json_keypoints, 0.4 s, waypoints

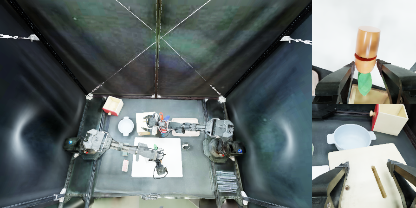R 152 88 129, 20 89 -41, 98 -14 17, 62. L -64 -20 93, 7 -11 -99, -36 92 -13, 35. Camera -167 5 1145, 42 -1 -91, 2 -100 2
{"right": {"points": [127.8, -19.0, 178.4, 111.6, 93.2, 121.5, 191.7, 82.0, 135.8]}, "left": {"points": [-72.3, -6.7, 212.4, -74.4, 5.5, 89.9, -54.5, -45.6, 96.9]}}

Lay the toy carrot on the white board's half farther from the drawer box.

{"left": {"points": [-89.1, -67.5, 197.1, -85.6, -76.5, 77.1, -78.7, -95.0, 80.3]}}
